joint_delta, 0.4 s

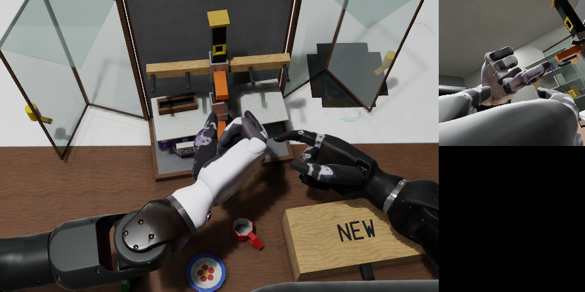R joints -34 -36 37 0 70 15 6, 438 -41 191, -5 82 57, 87 31 -38, 52, tips -26 82 165, -28 154 171, -36 102 114, -47 103 106, -63 105 95. L joints -54 37 -69 -25 120 -4 -27, 480 42 213, 98 16 -9, 15 -98 -10, 38, tips 15 102 155, 13 163 153, 27 113 100, 43 111 100, 65 111 101. Camera 97 54 858, 46 0 -89, 1 -100 0

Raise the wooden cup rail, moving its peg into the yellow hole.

R479507524466700521344491t500501500i500497500 L500500500500500500500497t500500500i500500500
